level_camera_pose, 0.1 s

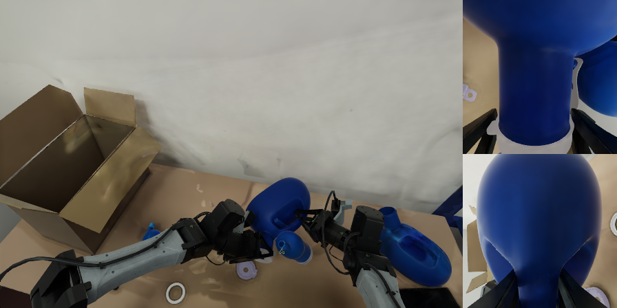R 202 650 362, -63 34 69, 38 92 -11, 30. L 77 687 267, 75 66 0, 65 -75 -14, 65. Camera 864, 0 73 69, 100 0 0
R551663341437534569538592489030 L519672317575566500565425486065

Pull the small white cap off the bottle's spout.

R551663341437534569538592489000 L519672314576565499565425485024
